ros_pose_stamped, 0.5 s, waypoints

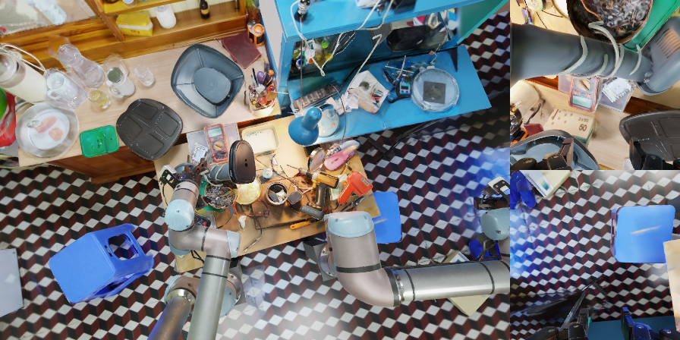R 133 -716 400, 20 -16 -97, 20 97 -12, 37. L 512 217 340, 63 -13 -76, -12 96 -26, 63. Camera 258 53 1395, 17 -4 -98, -25 -97 0
right_pose: {position: {x: 0.1332, y: -0.7164, z: 0.4004}, orientation: {x: 0.095, y: 0.987, z: -0.072, w: 0.109}}
right_gripper: {position: 0.0375}
left_pose: {position: {x: 0.5120, y: 0.2166, z: 0.3398}, orientation: {x: -0.103, y: 0.934, z: -0.105, w: 0.326}}
left_gripper: {position: 0.0626}

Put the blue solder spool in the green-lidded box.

right_pose: {position: {x: 0.1332, y: -0.7163, z: 0.4004}, orientation: {x: 0.095, y: 0.987, z: -0.072, w: 0.109}}
right_gripper: {position: 0.0383}
left_pose: {position: {x: 0.4660, y: 0.0382, z: 0.3642}, orientation: {x: 0.097, y: 0.969, z: -0.003, w: 0.228}}
